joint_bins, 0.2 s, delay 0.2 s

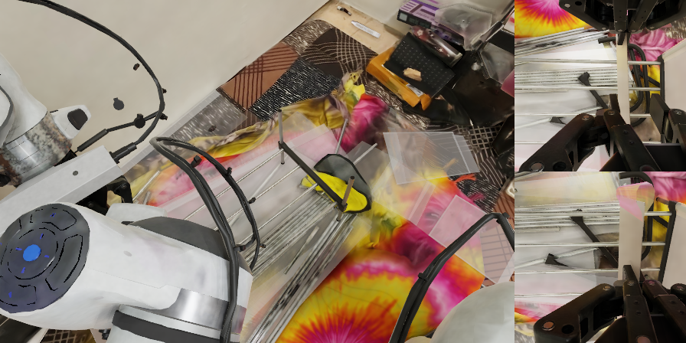R joints 30 -3 20 -113 0 114 37, 356 126 343, 4 2 -100, -21 98 2, 2. L joints -2 6 -11 -94 -11 74 -27, 448 149 390, -47 -10 -88, -21 98 0, 35. Camera 242 11 890, 40 -20 -90, -44 -90 0

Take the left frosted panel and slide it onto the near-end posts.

128 128 128 128 128 128 128 0 132 129 133 129 130 132 122 101
